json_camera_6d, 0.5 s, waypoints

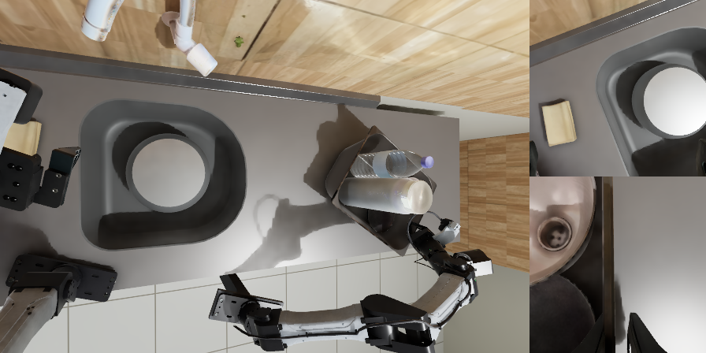R 501 167 860, -1 -49 87, 76 57 33, 14. L -294 -46 315, -15 -45 88, 87 36 34, 98. Camera 719, 35 0 -94
{"right": {"position": [0.501, 0.167, 0.860], "rotation": [0.653, -0.660, -0.371, 0.757, 0.565, 0.327], "gripper": 0.014}, "left": {"position": [-0.294, -0.046, 0.315], "rotation": [0.466, -0.817, -0.338, 0.871, 0.358, 0.336], "gripper": 0.098}}

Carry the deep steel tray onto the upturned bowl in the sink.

{"right": {"position": [0.496, 0.165, 0.857], "rotation": [0.648, -0.667, -0.369, 0.762, 0.558, 0.329], "gripper": 0.000}, "left": {"position": [-0.294, -0.046, 0.315], "rotation": [0.466, -0.818, -0.338, 0.871, 0.358, 0.336], "gripper": 0.098}}
